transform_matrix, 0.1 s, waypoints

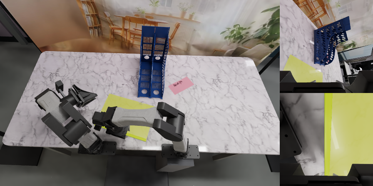R 73 65 50, 6 -4 -100, 96 -26 7, 32. L 218 240 181, 71 -67 -22, -10 -41 91, 47. Camera -150 -1 894, 49 1 -87, 4 -100 1
right matrix: 0.263 0.963 0.063 0.073 0.965 -0.261 -0.038 0.065 -0.020 0.070 -0.997 0.050; gripper: 0.032
left matrix: 0.697 -0.102 0.710 0.218 0.621 -0.410 -0.668 0.240 0.359 0.907 -0.222 0.181; gripper: 0.047

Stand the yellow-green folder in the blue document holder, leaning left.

right matrix: 0.262 0.963 0.066 0.075 0.965 -0.259 -0.043 0.062 -0.024 0.075 -0.997 0.029; gripper: 0.031
left matrix: 0.698 -0.100 0.709 0.218 0.621 -0.408 -0.669 0.240 0.356 0.907 -0.222 0.180; gripper: 0.046
